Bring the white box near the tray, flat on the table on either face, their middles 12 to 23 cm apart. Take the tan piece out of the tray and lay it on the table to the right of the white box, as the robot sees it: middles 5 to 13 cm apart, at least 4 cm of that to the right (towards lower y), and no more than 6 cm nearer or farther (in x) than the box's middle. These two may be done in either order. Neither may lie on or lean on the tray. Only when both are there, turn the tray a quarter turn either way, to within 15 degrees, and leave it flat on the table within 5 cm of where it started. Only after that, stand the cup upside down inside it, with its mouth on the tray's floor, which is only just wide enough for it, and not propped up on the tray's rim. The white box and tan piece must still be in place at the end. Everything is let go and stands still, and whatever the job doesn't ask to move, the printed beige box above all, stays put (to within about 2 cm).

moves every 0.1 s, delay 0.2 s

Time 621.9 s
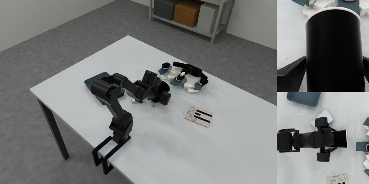C544 R523707462544562565581504442072

R500486500
R500487500
R500489500
R500493500
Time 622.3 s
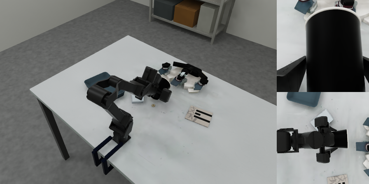C544 R523702462544562565581504442072

R500497500
hold
hold
hold
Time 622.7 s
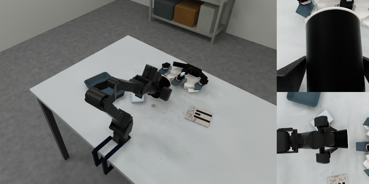C544 R523700462544562565581504442072

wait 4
R499500501501500502500
R496500503502501504500
R495499505503502505500
R493498507504502507500
R491499507505503509500
R490499508505503510500
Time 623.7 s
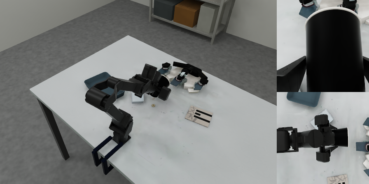C544 R521700463541562566580510441072

R488499509506503512500
R486498510506504513500
R485497511507505515500
R483497511507505517500
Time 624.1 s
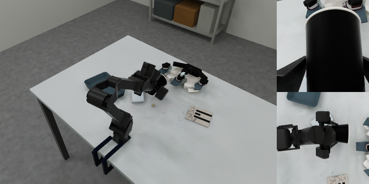C544 R517699466536563569575525439072

R482497511507506518500
R480496512506506519500
R479496512506506520500
R479495511506507521500
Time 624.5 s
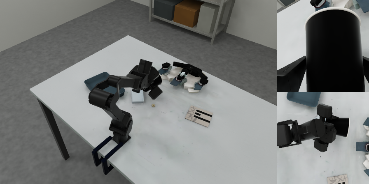C544 R510697471525564573559550436072

R477496511505507521500
R476496511504507522500
R475496510503507523500
R474495509503508524500
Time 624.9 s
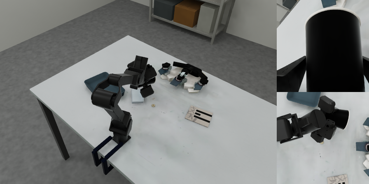C544 R501695476514565575535568435072

R473495508502508524500
R472495508501508525500
R473494507500508524500
R472495505499508524500
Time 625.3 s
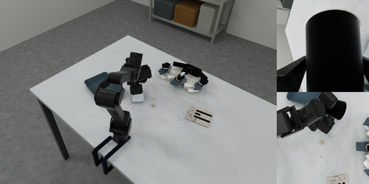C544 R491692479501565576503576435072

R473495504497509524500
R472495503496509524500
R473495502496509523500
R473494502496508522500
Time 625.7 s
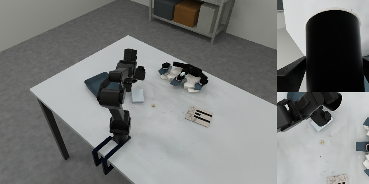C544 R481690481489566574470569434072

R474495501494508522500
R474494500494508521500
R475495499493508520500
R476496498493507518500
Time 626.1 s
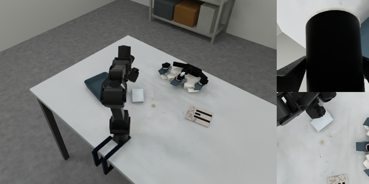C544 R471687482478567571445551435072

R477496498493507517500
R479496497493507516500
R481496497492506515500
R483496497493505514500
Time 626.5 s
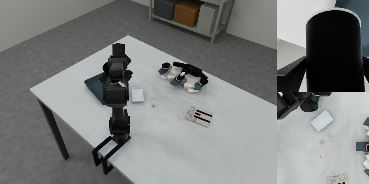C544 R463685481469567567428530437072

R484497497493505512500
R486498497493505510500
R488498497494504509500
R490498497495503507500
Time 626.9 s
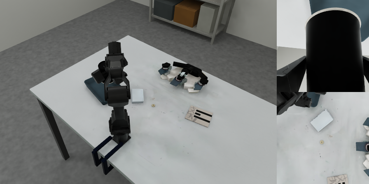C544 R457684480463568563420511441072

R492499497496503506500
R494499498497502504500
R496499499499501502500
hold
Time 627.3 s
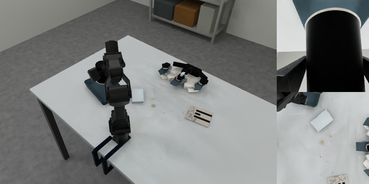C544 R454683479460569561417501444072

hold
hold
hold
hold
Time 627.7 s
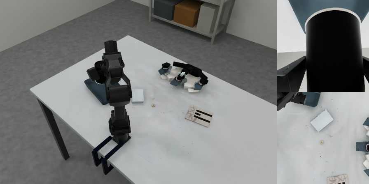C544 R453683479460568561417501444072

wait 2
R500505500
R500508500
R500512500
R500514501
R499516501499500501500
R499515501
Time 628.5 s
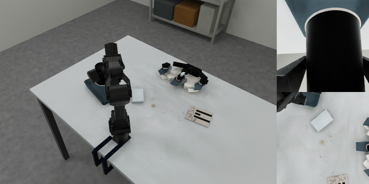C544 R453688479460568561417501444072

R500509500
R500509500
R500512500
R500509500
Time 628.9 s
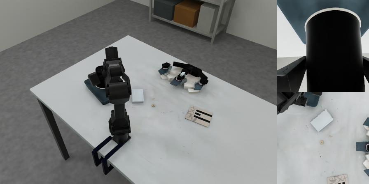C544 R453692479459568561417500444072

R499509500
R500512501
R500509500
R500507500
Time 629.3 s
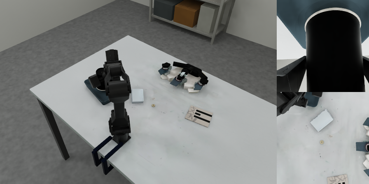C544 R453697479459568561417500444072

R499508500
R499507500
R500505500
R500502501500500500514
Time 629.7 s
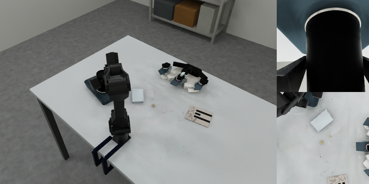C544 R453699479459568561417500444072

R500501501500500500514
R501500500499500500508
hold
hold
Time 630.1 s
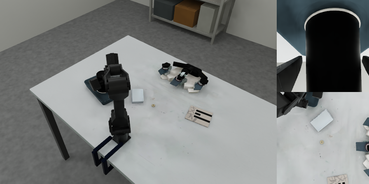C544 R453700479459568560417499444086

hold
hold
R500495499
R501491498
R502488497
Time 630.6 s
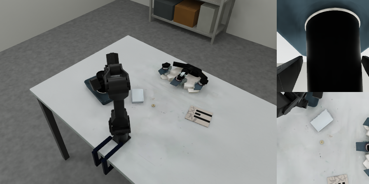C544 R453699479459569560417499444086

R502486496
R502491498
R502491498
R502488497
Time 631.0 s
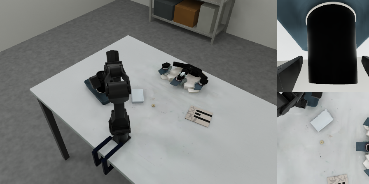C544 R454695478459569560417499444086

R502491498
R501492497
R502489496
R501490498
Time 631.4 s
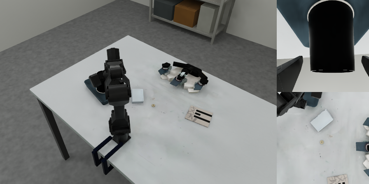C544 R455691477459569560417499444086

R502491498
R502488497
R502490498
R501492498
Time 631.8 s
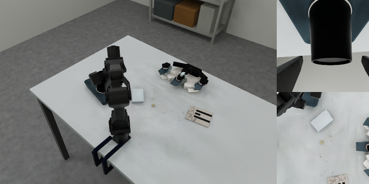C544 R456687476459569560417499445086

R502491497
R502493498
R500498499
hold
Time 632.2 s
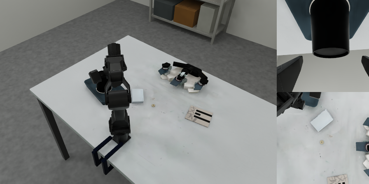C544 R456684475459569560417499445086

hold
hold
hold
hold
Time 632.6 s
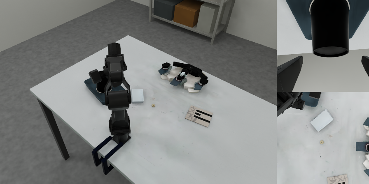C544 R456684475459569560417499444086

hold
hold
hold
hold
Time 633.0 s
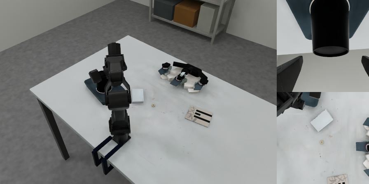C544 R456684475459569560417499444086

hold
hold
hold
hold
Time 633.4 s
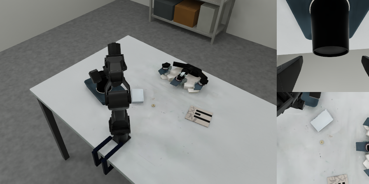C544 R456684475459569560417499444086

done
